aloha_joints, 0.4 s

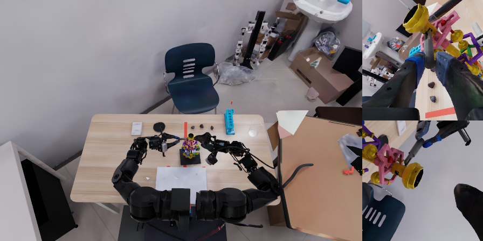R joints 35 55 -42 100 -52 12 40, 330 -56 296, 38 84 -39, -3 43 90, 80. L joints -41 -37 47 58 23 -27 -63, 359 46 259, 19 -98 -10, -68 -6 -73, 10. Camera -139 9 1249, 53 2 -85, 1 -100 -2
[-0.712, -0.649, 0.824, 1.017, 0.401, -0.464, -1.096, 0.11, 0.607, 0.967, -0.730, 1.741, -0.911, 0.204, 0.698, 0.88]

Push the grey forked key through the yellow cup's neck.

[-0.722, -0.644, 0.832, 1.005, 0.407, -0.460, -1.103, 0.00, 0.607, 0.967, -0.730, 1.741, -0.911, 0.204, 0.698, 0.89]
